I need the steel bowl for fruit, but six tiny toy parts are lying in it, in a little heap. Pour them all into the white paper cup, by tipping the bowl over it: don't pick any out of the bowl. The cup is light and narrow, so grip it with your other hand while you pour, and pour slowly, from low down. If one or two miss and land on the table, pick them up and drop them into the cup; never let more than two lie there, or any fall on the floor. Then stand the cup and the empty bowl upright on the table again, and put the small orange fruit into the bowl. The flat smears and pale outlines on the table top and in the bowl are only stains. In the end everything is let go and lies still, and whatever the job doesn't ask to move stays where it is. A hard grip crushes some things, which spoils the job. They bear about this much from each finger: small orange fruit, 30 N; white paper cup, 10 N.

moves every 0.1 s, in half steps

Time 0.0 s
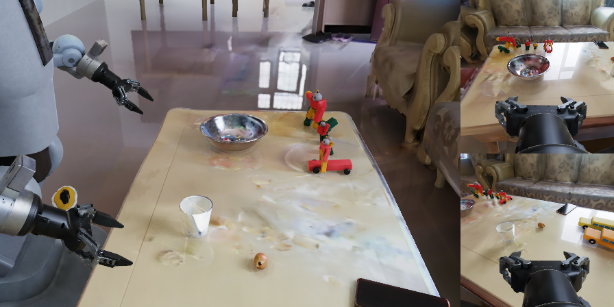C529 R457634401576558529535501406104e310594396 L438635565579560488483502401104e295595537

R503502508 L509502503496496500500
R505504516500496500500 L518504510492494503500
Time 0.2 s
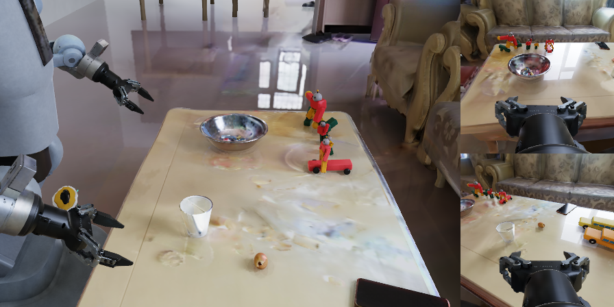C529 R458635402576558529535501406104e310593395 L439636566579561488485500401104e297596538

R511508536501490497500e505482456 L542506520483486504489e533528555
R518512550502488496500e512480445 L562508529476480506489e528488625
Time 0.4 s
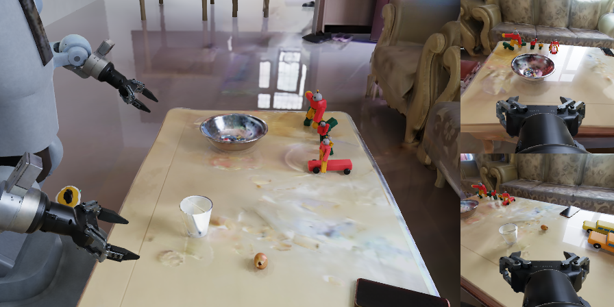C529 R460635406576557532539500408104e312592391 L445636569579561489493492401098e299598546

R515524560503486498500 L570514531472478509482
R518522565502484496500 L568524535471476514487
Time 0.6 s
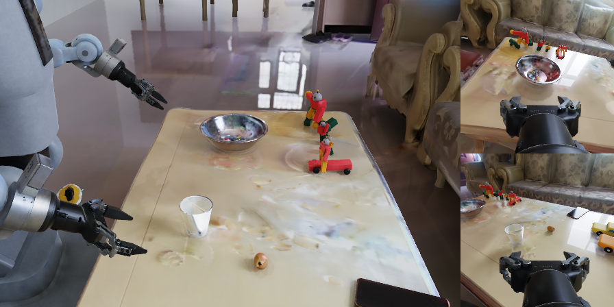C529 R461637412575556537544500410104e314593387 L452637572578562489502480402088e304594562

R521520565502484496495 L572522537470476512482e570470638
R523518564502484496495e536514460 L574520538472476511488e580490605
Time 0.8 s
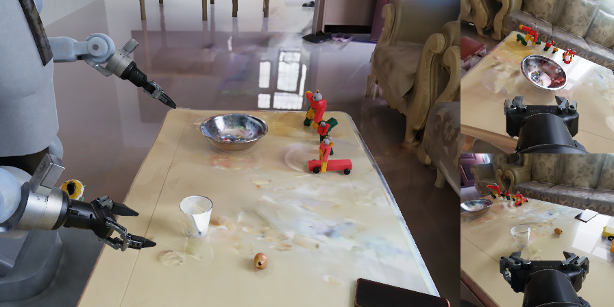C529 R463639419573554541549500413101e317595384 L459639576576564489513468406077e311592575

R523520564502484496495e539514458 L576520539470474512483
R521520565502484496500 L578514540470474510488
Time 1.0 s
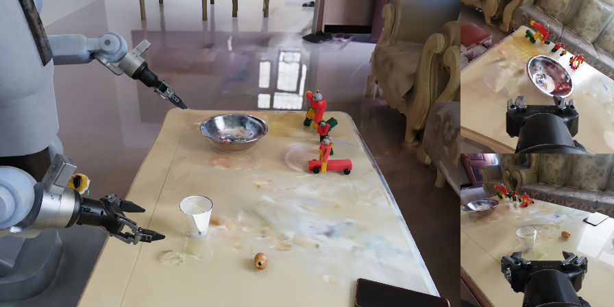C529 R466641426571553546554500416099e321596380 L467641579574566489524459412067e320594582

R523520564502486496500 L582510542469474508483e589520549
R523520564502486496500 L581512540470474510488e590504554
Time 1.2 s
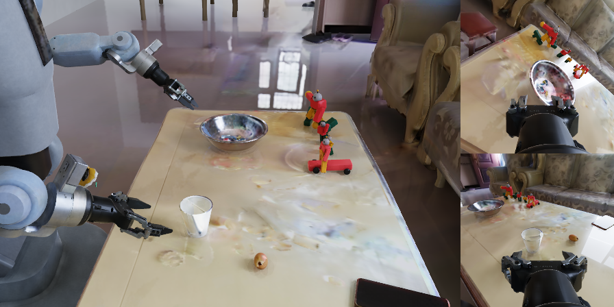C529 R468642433570551550558500419098e325599379 L475642583573567487533449421058e329597586

R519516555502486496500 L569512541477476508486
R517514544502488496500e540516477 L558510531478480507491
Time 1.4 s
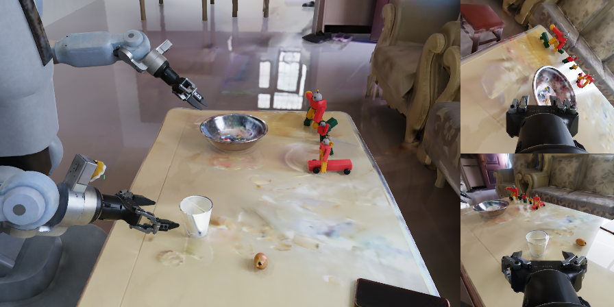C529 R470644438568550554562500422098e329602377 L481644586572569487541444428049e336597590

R511512531502492499500e530508480 L540506522484488505493e543472541
R508510519 L528500518492492503500e526452547
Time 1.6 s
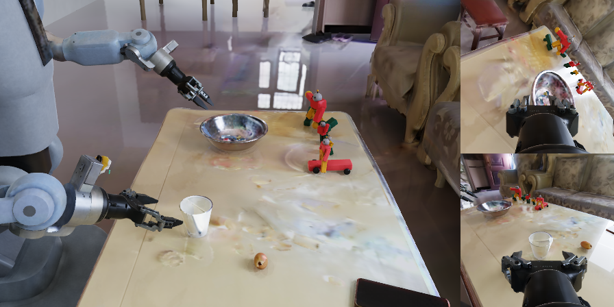C529 R471644441567549556564500423098e332602375 L485643588572569487545440433046e340595593

R503504508 L508506509
L501506502
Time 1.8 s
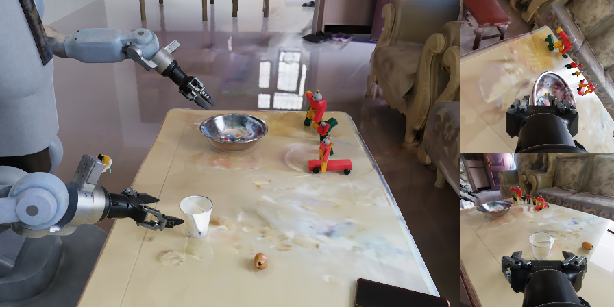C529 R471645442567549556564500423098e333603375 L486644588571569487546441434045e341593595

hold
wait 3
R506508506500500500495 L504506500
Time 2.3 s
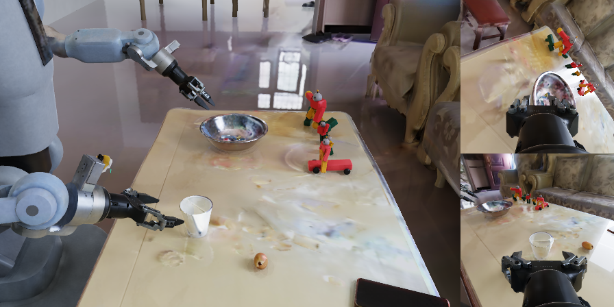C529 R471645442567549556564500423098e333603375 L486644589571569487546441434045e341593595

R513512508500498500495 L509512499
R524518518500500500495 L516522499500500500495e515468526
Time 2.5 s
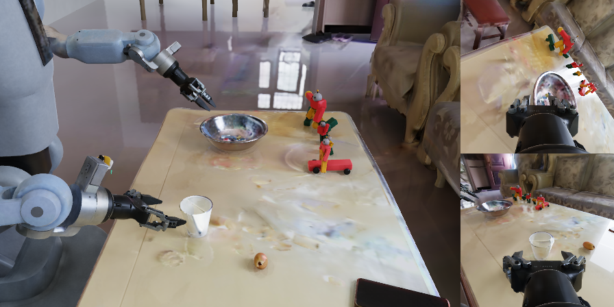C529 R473647443567550556564500423094e335605376 L487646588571569487546440434044e343592596

R532526524500500500495 L521528499499500498495e522464531
R535528532502500499495 L518536498501502502495
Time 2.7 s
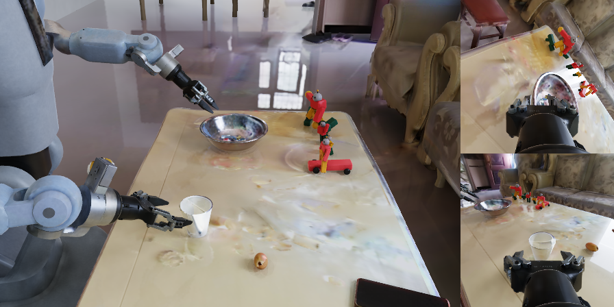C529 R476649446567549556564500423091e338608377 L489649588571569487546440434040e345589599

R537530528500500500495 L518538495501500502495
R534528530500500500495e545526504 L523530495500500500495
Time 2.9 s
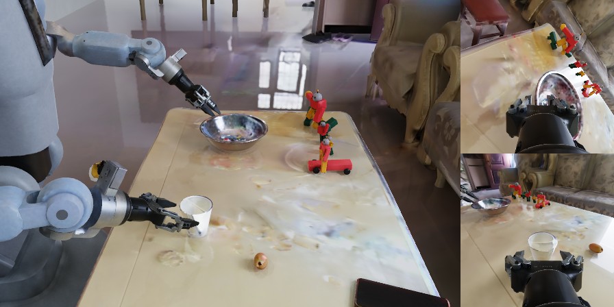C529 R480652449567550556564500423088e343611378 L491652588571569488546441434037e347590599

R536526527500500500495e543524503 L522532493499500498495e524496508
R527522523500498500495 L519526497499500498495e522488512
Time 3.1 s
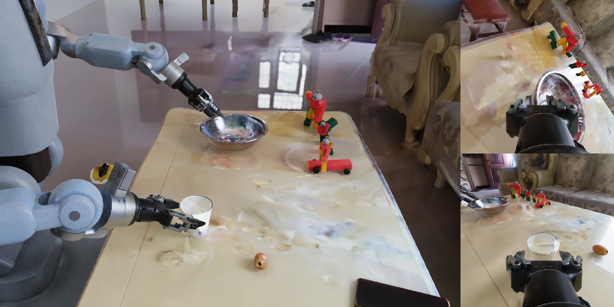C529 R483655452566550556565500424085e346613378 L494655588572569487546440434034e349590599

R523518516 L511524498
R515512512 L509512499
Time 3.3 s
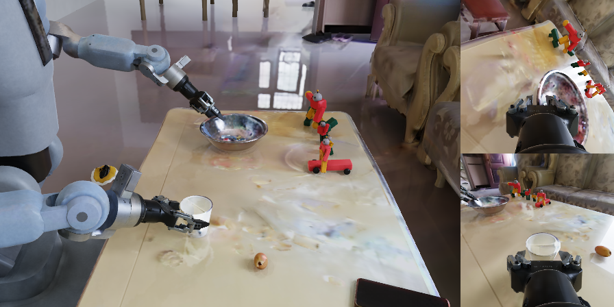C529 R484656453566550556565499424083e348615379 L494657588571569487546441434032e351590600

R511508510 L506508498
R507502503500500500495 L503504498500500500495
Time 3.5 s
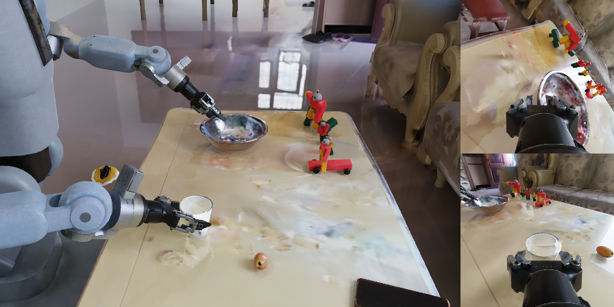C529 R485657454566550556565499424082e350615380 L495658588571569487546441434031e351590600

R503500501502500499495 L502502496500500500495e504492507
R503498501502500499495 L501500497500500500495e503490508
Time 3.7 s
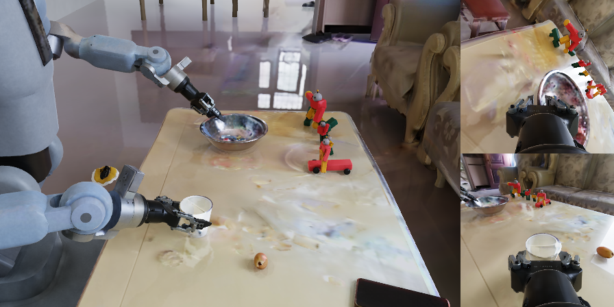C529 R486657454567549556565499424079e350616380 L495658588571569488546441434028e352590600

R500500500501500502495 L501498497500502500495
R500500500501500502495 L501498497500502500495
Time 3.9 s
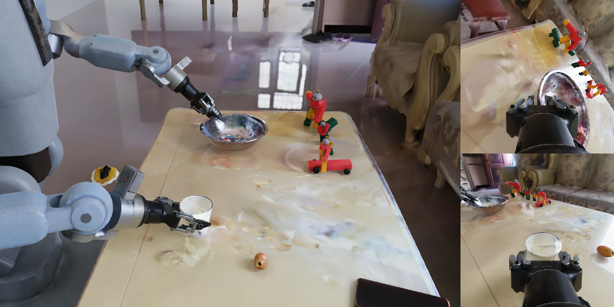C529 R485658454566550556565500424076e350616380 L495658587571569487546441434025e352589600

R503496501500500500495 L501500497500500500495
R503498501500500500495
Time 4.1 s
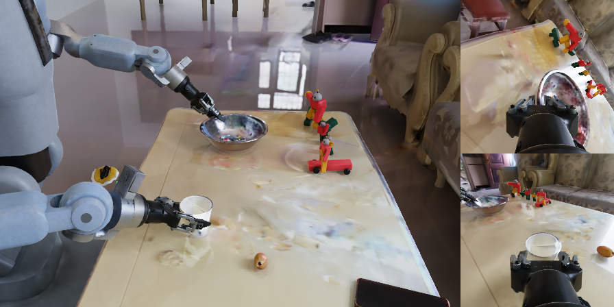C529 R486657454566550556565500424072e350616380 L495658588571569488546441434022e352589600

R502498499500500500495
R500498500500500500495
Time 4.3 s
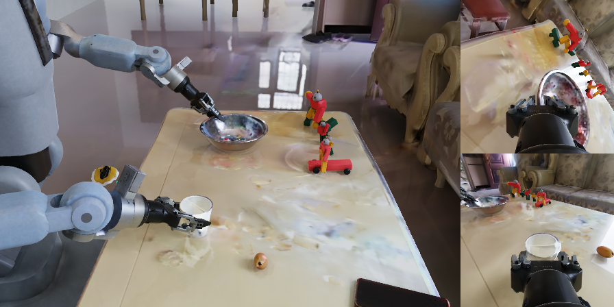C529 R486657454566550556565500424069e350616380 L495658588571569488546441434021e352589600

hold
hold
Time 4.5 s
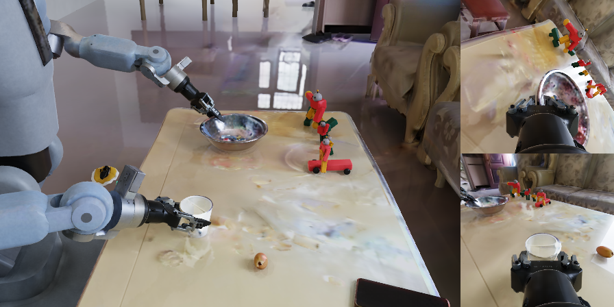C529 R486657454566550556565500424068e350616380 L495658587571569487546441434021e352589600

hold
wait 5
L500500500500500500479
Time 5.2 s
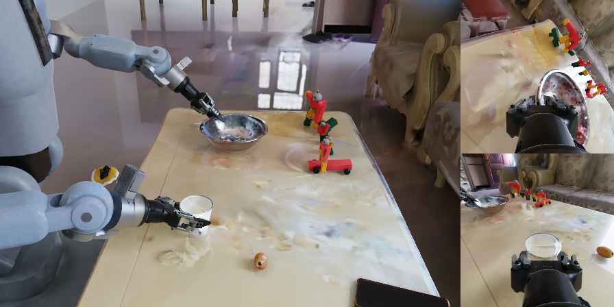C529 R486657454566550556565500424068e350616380 L495658587571569487546441434016e352589600

L500500500500500500479
L500500500500500500489
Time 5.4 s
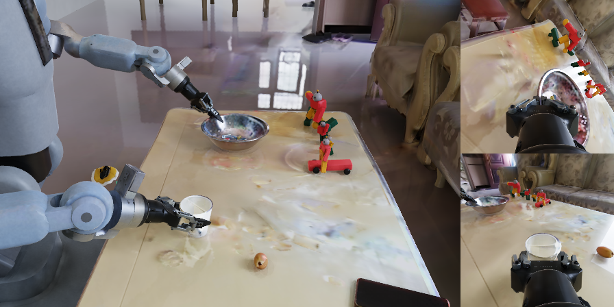C529 R486657454566550556565500424068e350616380 L495658587571569487546441434005e352589600

hold
hold
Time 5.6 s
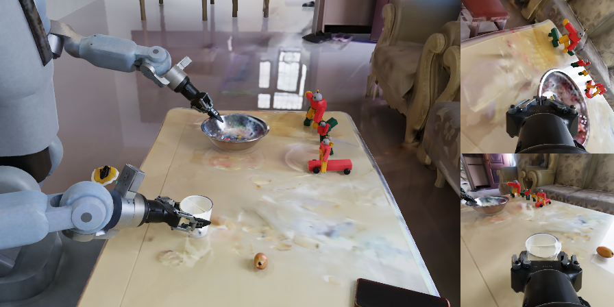C529 R486657454566550556565500424068e350616380 L495658587571569487546441434005e352589600

hold
L500492500
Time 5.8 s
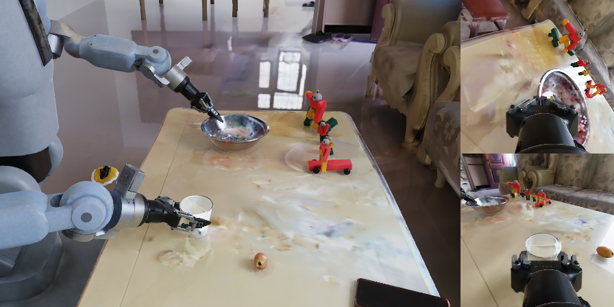C529 R486657454566550556565500424068e350616380 L495658587571569487546441434005e352589600

L498482497
L506458480500506500496
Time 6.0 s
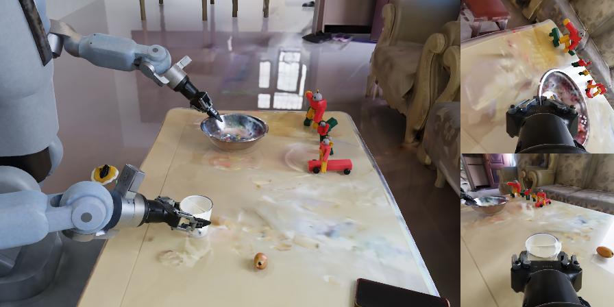C529 R486657454566550556565500424068e350616380 L494657586570570487547441434005e352589601

L517438463501510497496
L531416444508512490496
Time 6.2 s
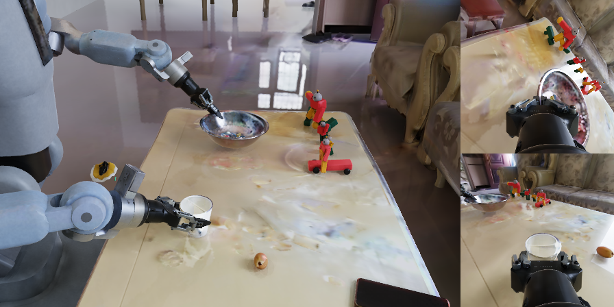C529 R486657454566550556565500424068e350616380 L496651583570570486544442431005e353587602

L532410429516516485496e518480512
L528418408520518482496e520492509
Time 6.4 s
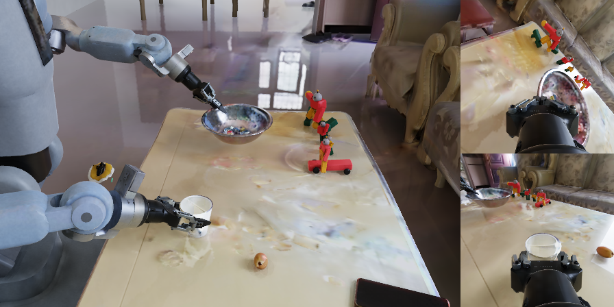C529 R486657454566550556565500424068e350616380 L498645578572568486539444427005e354586603

L526432400520518482496
L525442388517518482496
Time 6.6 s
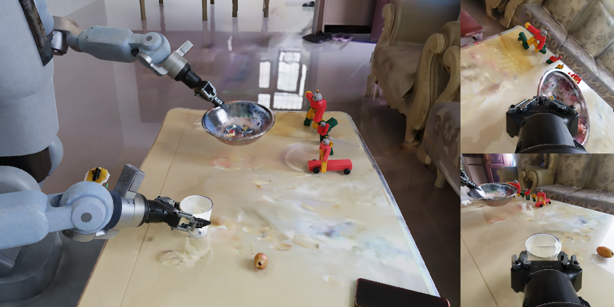C529 R486657454566550556565500424068e350616380 L501638566575565488530450419005e357588602

L524446387517516482496
L523448385517516482496
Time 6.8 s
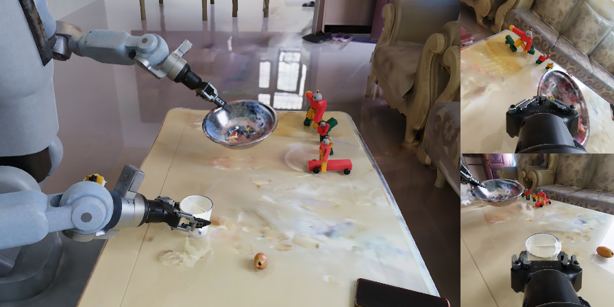C529 R486657454566550556565500424068e350616380 L503634556578561489524454414005e361592600

L520448384516518480496
L518448384514518481496
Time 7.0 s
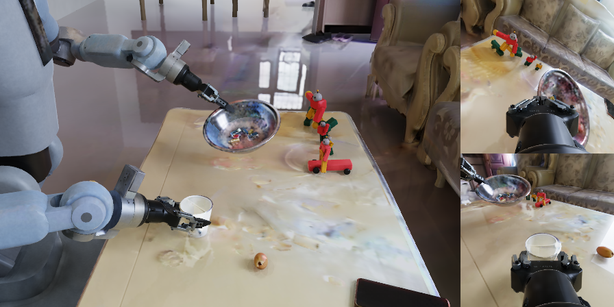C529 R486657454566550556565500424068e350616380 L505630545581557488516459410005e365596597

L516452385514516481496e539550461
L513452384513518480496e539550458
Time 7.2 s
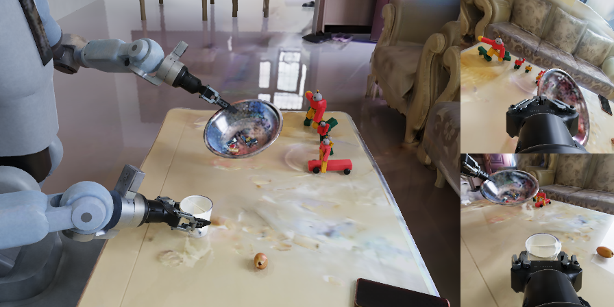C529 R486657454566550556565500424068e350616380 L507626534584552487508464407005e369601593

L509456385513518480496
L503458386514516481496
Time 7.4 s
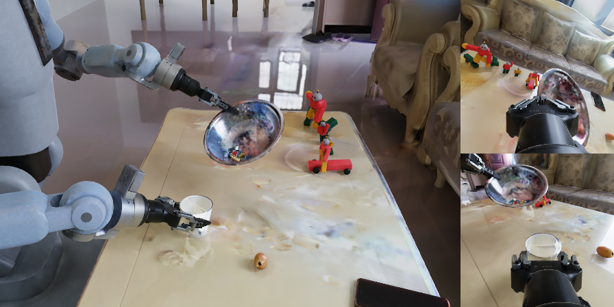C529 R486657454566550556565500424068e350616380 L508623526586548486502468405005e371605590

L499462384512516482496
L495464382513516480496
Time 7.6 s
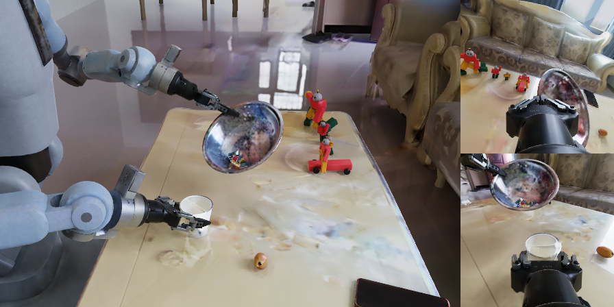C529 R486657454566550556565500424068e350616380 L508619512589542484494475403005e376609585

L490468385512516478496
L483474389510516482496
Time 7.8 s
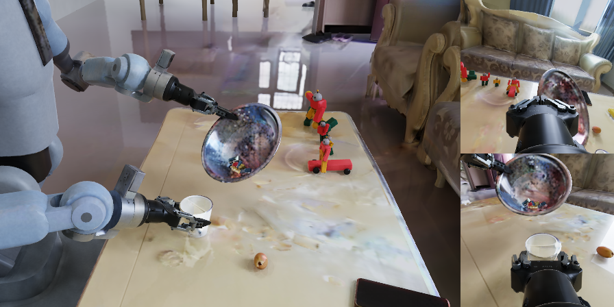C529 R486657454566550556565500424068e350616380 L506617501591537481487481403005e379612581

L482476399508516483496
L484480420507510486496
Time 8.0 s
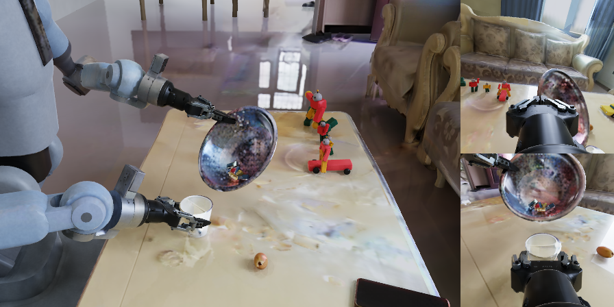C529 R486657454566550556565500424068e350616380 L505615492592532478482485403005e382614578

L485488436505506490496e508524464
L489494457501504494496e503518472
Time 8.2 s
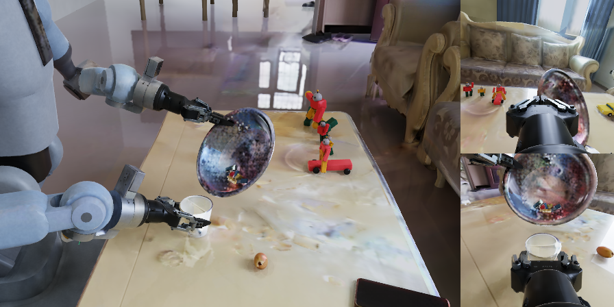C529 R486657454566550556565500424068e350616380 L503614487593530477480487403005e383616575

L490502473
L496498491
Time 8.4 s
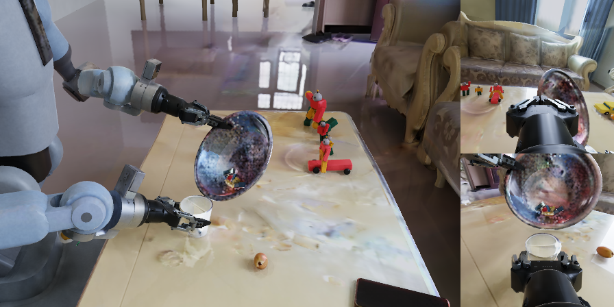C529 R486657454566550556565500424068e350616380 L503614485592530476479487403005e383617574

L500496496
L501496497
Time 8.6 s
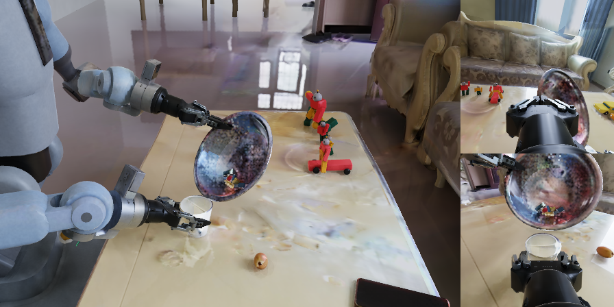C529 R486657454566550556565500424068e350616380 L503614484592530476479487403005e383617574

L502494499
L500494500
L500494500
L500494500
L500494500
L500496500
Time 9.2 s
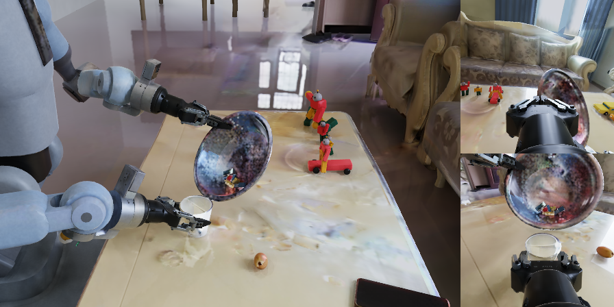C529 R486657454566550556565500424068e350616380 L503614484593530476479487403005e383617573

hold
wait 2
L493498497503500493496
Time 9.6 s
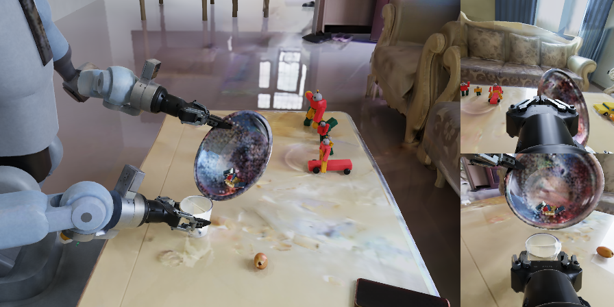C529 R486657454566550556565500424068e350616380 L503613484593528477479487403005e382617574

L488496496507500488496
L480506491508502490496
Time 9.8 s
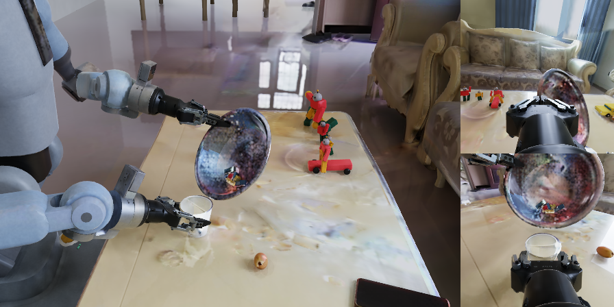C529 R486657454566550556565500424068e350616380 L502612484594524477479491403005e382617574

L480506491507502488496
L479506490507502488496
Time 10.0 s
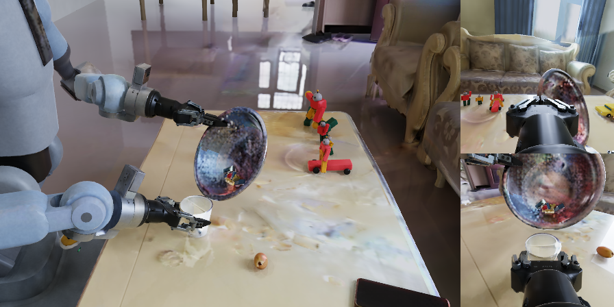C529 R486657454566550556565500424068e350616380 L500612484595521478478493403005e381616575

L479510490508502490496
L485508491509502492496
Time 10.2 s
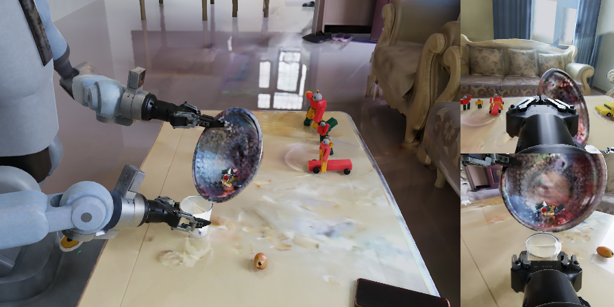C529 R486657454566550556565500424068e350616380 L498612482596516477477498403005e380616576

L488506493507502493496
L490502495505500492496
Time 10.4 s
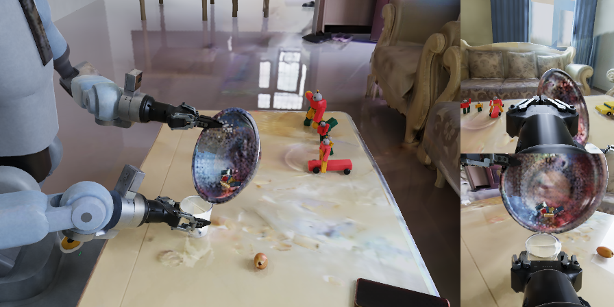C529 R486657454566550556565500424068e350616380 L497611482596513477477501403005e379616576

L490502495506500494496
L490504495506500494496
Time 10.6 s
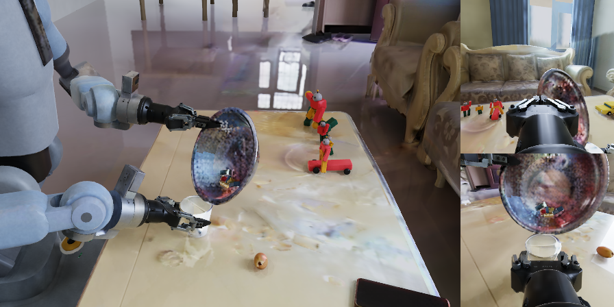C529 R486657454566550556565500424068e350616380 L496610481597511477477503403005e379616576

L490500495506500494496
L490504495506498494496e490506495
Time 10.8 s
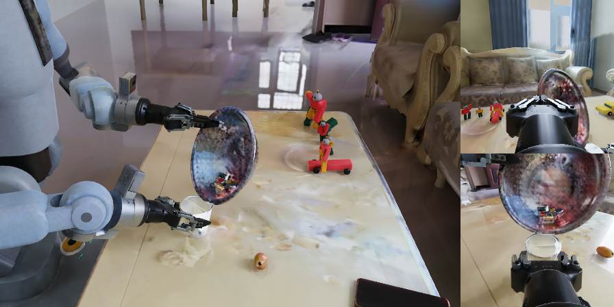C529 R486657454566550556565500424068e350616380 L495610480597509477477504403005e379616576

L490502495507498493496e490506495
L487504492506500494496
